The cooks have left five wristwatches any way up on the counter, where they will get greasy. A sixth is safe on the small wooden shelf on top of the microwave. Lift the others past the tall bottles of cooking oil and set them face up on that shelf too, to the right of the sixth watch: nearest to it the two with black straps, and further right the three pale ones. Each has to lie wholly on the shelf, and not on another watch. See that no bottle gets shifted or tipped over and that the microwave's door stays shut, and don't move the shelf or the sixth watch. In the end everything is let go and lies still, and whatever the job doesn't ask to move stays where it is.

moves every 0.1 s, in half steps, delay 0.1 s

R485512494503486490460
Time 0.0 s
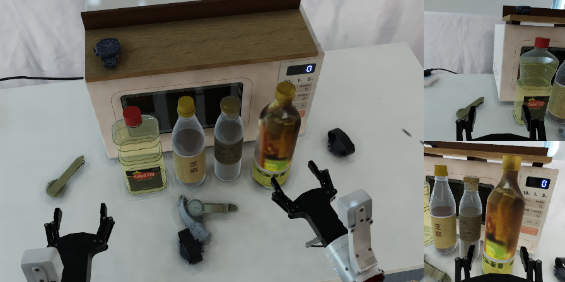C553 R539676363458499591590493542072e607669228 L446675343491501600599494509072e461668192

R471526490509474481460
R473530492509470477470
R473528490507470477488
R475520492509470477500
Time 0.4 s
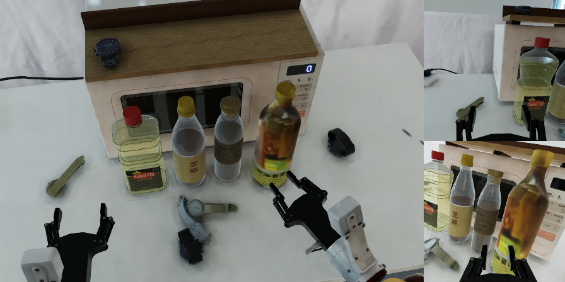C553 R533681361442501581580480557032e612668232 L446675343491501600599494509072e461668192

R475520490507468477500
R479518493507470477500
R481516493507470477500
R479516491507468477500
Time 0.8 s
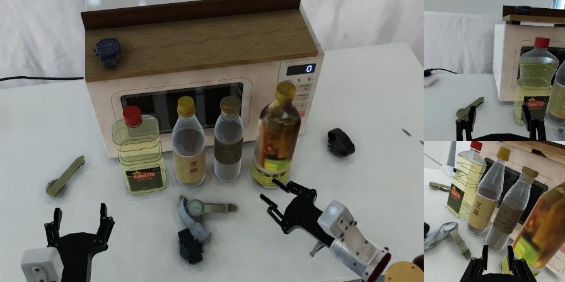C553 R527685358424510564557464574030e619665242 L446675343491501600599494509072e461668192

R479514491507468479500
R477516491507468479500
R475516490507470479500
R475518490509470479500
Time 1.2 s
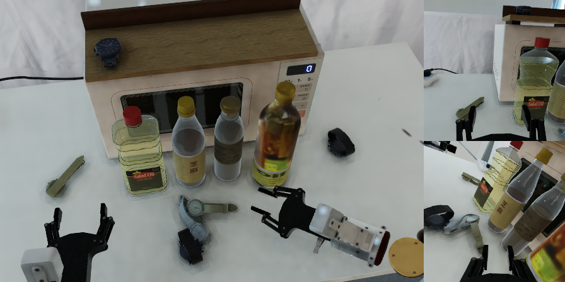C553 R523688355414519547535454582030e622662251 L446675343491501600599494509072e461668192

R475516490509470481500
R486510498506482489500
R487508504505488493500
R486516500503490492500
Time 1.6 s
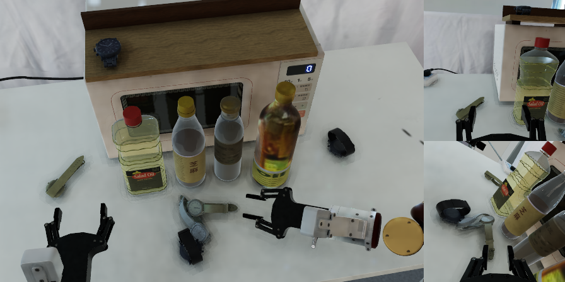C553 R518691353409526533515447584030e621660259 L446675343491501600599494509072e461668192

R485510504503492494500
R486508500501492494500
R488508502501492494500
R488508502503492496500
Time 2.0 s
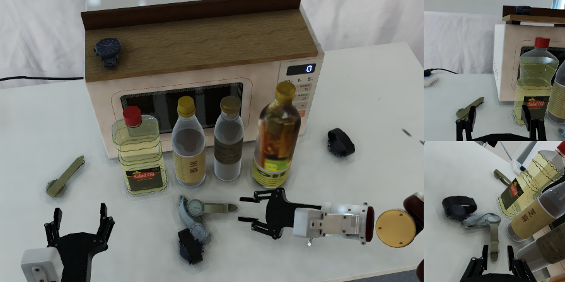C553 R516694353409530527507446584030e619659263 L446675343491501600599494509072e461668192

R488510502503492496500
R492508501
R496502501
hold
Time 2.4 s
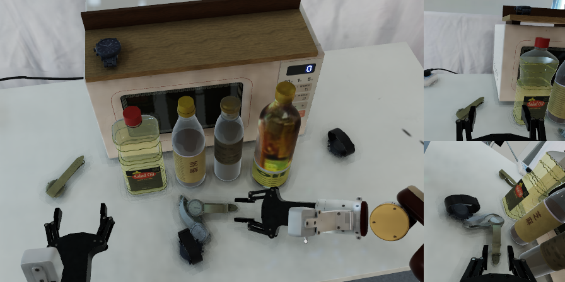C553 R514695354408532524503444583030e617659266 L446675343491501600599494509072e461668192

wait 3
R494500499
R488502500500502498500
R488502502
R486500500
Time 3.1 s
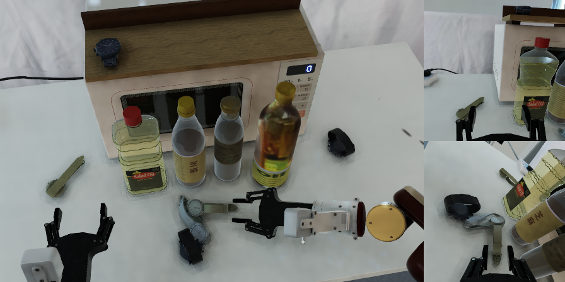C553 R512696354409533525502444583030e616659266 L446675343491501600599494509072e461668192

R486502502500502500500
R488504502
R488502502
R489504505500502498500
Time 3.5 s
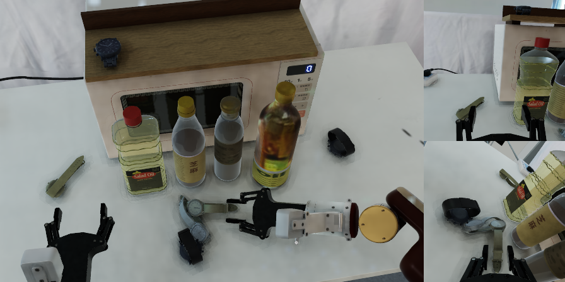C553 R510696354409533525503444583030e615660266 L446675343491501600599494509072e461668192

R489504505
R488502502
R487504504
R489504505
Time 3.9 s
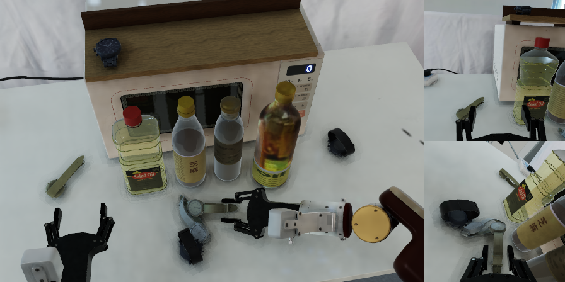C553 R507697354409534526503444583030e613660267 L446675343491501600599494509072e461668192

R489504505
R487504506
R489504505
R489504505
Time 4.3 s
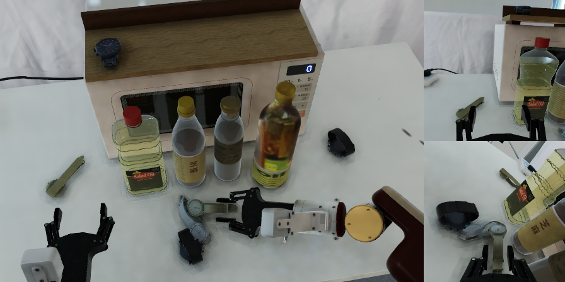C553 R505698355409534526503444583030e611660268 L446675343491501600599494509072e461668192

R489506505
R487504504
R493500503
hold
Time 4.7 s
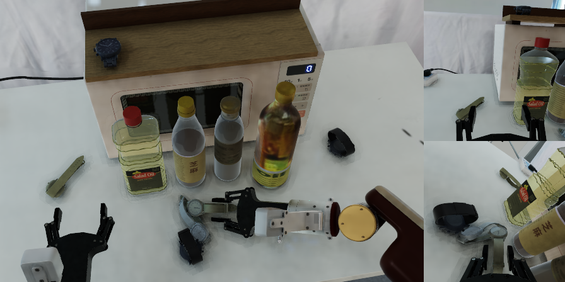C553 R503699356409534526503444583030e609660269 L446675343491501600599494509072e461668192

hold
hold
R500500500500502500470
R500500500500502500470
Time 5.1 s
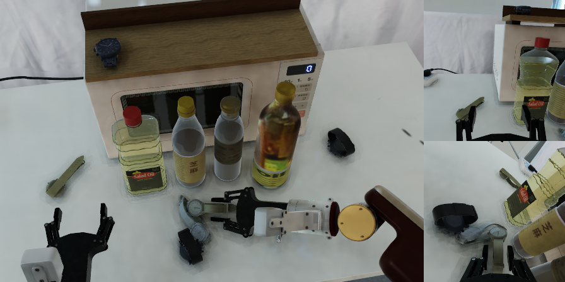C553 R503699356410534526503444583024e609660269 L446675343491501600599494509072e461668192

R500500498500500500483
R502500500500500500486
R502500500500500500486
R500500500500500500486
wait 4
R502470502496502499490 L489510508495508509460
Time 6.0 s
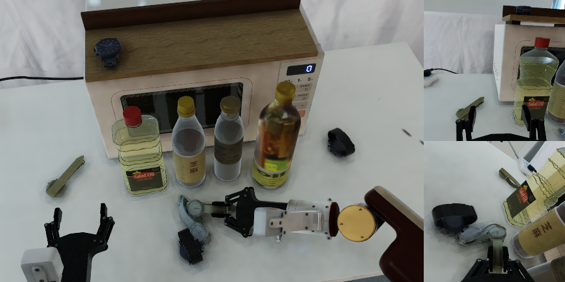C553 R503699356410534526503444583014e610660269 L446675343491501600599494509072e459668192

R504440503494506499490 L479518519489514519460
R501442504 L473512516493508517469
R504446503494506499490 L480510515494508515488
R511440508486512496490 L482518516492512517500
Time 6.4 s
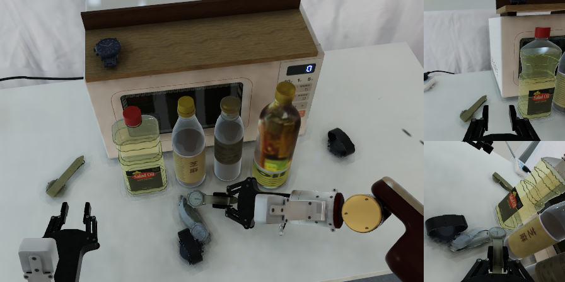C553 R504690356411536528506448585014e612660268 L443678346498506600600504502031e454668194

R512418512490514499490 L475516519491512519500
R507448507496508501490 L482510512494506511500
R507450509496508501490 L484508514497506510500
R514442514488512498490 L483516518492510515500
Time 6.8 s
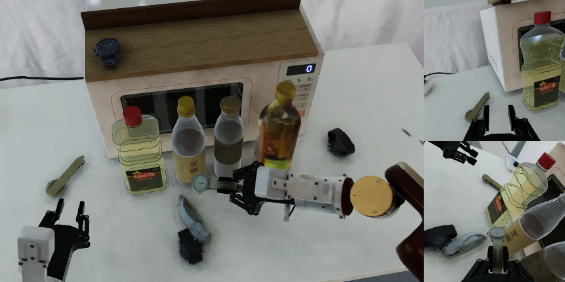C553 R506679358414539532512454588014e614659269 L440681349504511599599514494029e447666198

R516420518488512498490 L475516523491510519500
R510446514494506499490 L486508514494506511500
R508448513494506499490 L486512514494506511500
R512442516488510498490 L485518520492510515500
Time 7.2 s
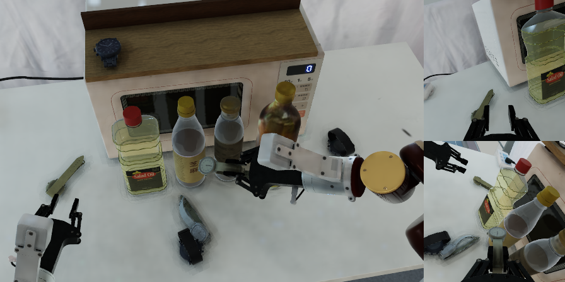C553 R509669361417544535518462591014e614657272 L436684352509517598596524487029e441664202

R511418522490510501490 L474518525492510517500
R506446515494506499490 L484510516494506511500
R506446517494506499490 L484512516494506511500
R507438521486508498490 L483520520492510515500
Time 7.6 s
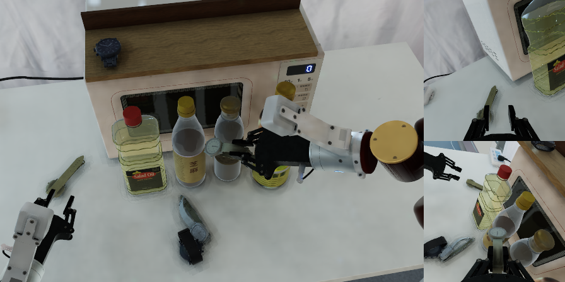C553 R512658364420548536523469592014e613653277 L433687356513523597593532480029e435662207

R506418529488508500490 L472518524491510519500
R501446520494504501490 L484510516494506511500
R501452524492506501490 L484510516494508511500
R500446530486510500490 L481518520492512515500
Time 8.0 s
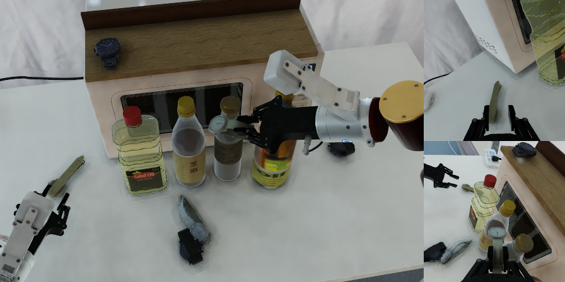C553 R513647368422552535527477593014e611648285 L429690359516529594587540472029e431660213

R499426538488510500490 L472516524493510517500
R497452524492506499490 L484510516496506512500
R494458531494508499490 L491518519495506509500
R490458543490512499490 L494526527492510513500
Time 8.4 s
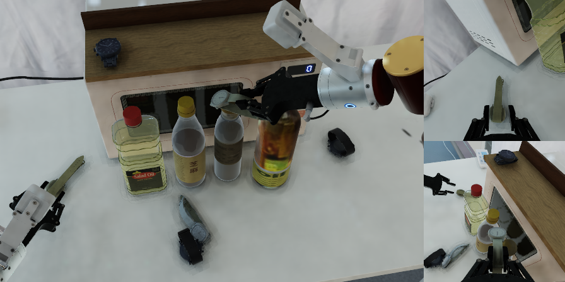C553 R513637374425556536534485593014e607640293 L425693363519535592581547465029e428657219

R488442553490514499490 L491528533492510515500
R490460531494508499490 L495516521497506510500
R487468536496510499490 L501504508
R485470550492516499490
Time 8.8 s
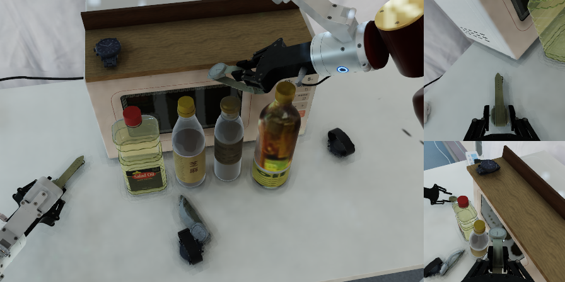C553 R512629382429558538541491591014e601632300 L424697368521540589575552459029e427656226

R481458560492518499490
R487470536496510499490
R486476538496512499490
R484480552492518499490
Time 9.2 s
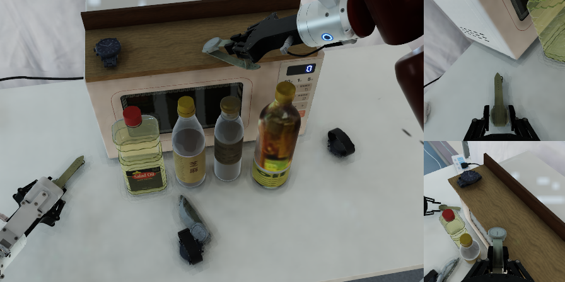C553 R509624391433561543550494586014e593625305 L424698368521540589575552459029e427656226

R480472552494518499490
R487476536496512499490
R488486529496510499490
R492492531496510499490
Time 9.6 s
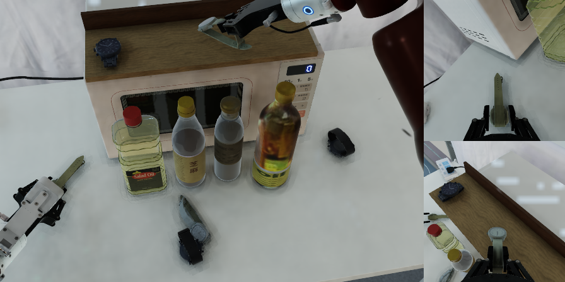C553 R507621401439563547559497580014e584617307 L424698368521540589575552459029e427656226

R490494525496508499490
R493494523498508500490
R492494517500506500490
R492494515498506500490
